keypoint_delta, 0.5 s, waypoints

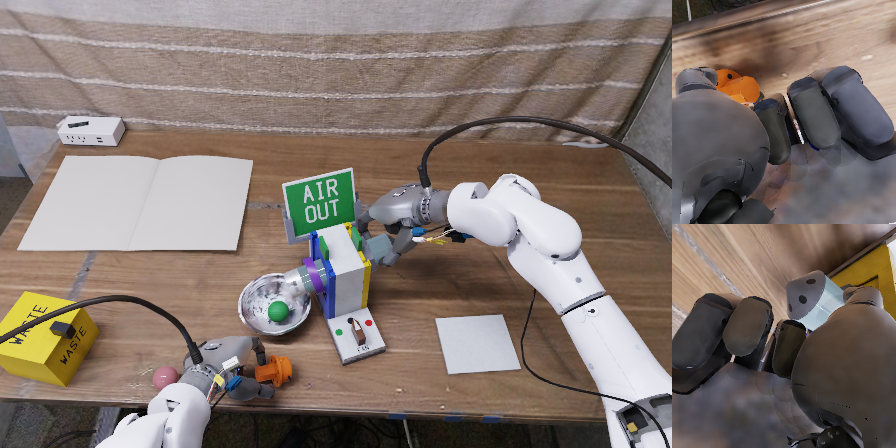R 87 698 556, -24 97 -9, 34 0 -94, 46, tips -17 -139 238, -16 -193 238, 4 -138 136, 28 -137 128, 36 -151 114. L -111 794 356, 32 95 -1, -38 14 92, 44, tips -58 142 223, -55 193 223, -24 140 124, -1 144 121, 16 150 113. Camera 824, 1 75 66, 100 -1 0

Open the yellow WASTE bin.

R500500500515499457484500543t500501500i500500500 L482463499490499519499503502t499498500i499502500
